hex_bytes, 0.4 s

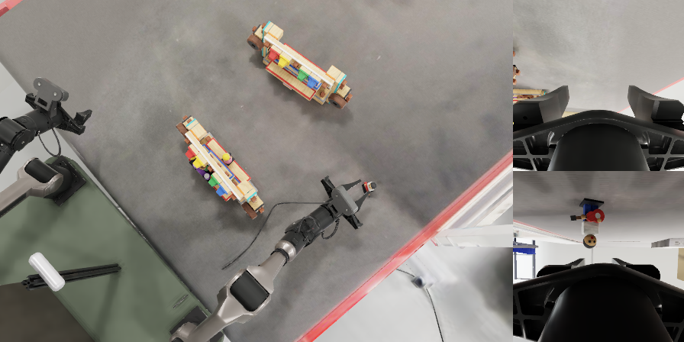R 291 1409 150, 77 31 56, -59 2 80, 33. L -474 1284 354, 32 79 52, -85 0 53, 84. Camera 1498, 0 99 14, 100 0 0

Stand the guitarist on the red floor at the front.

8477F881980A8127FB9BA80080080080080080006A
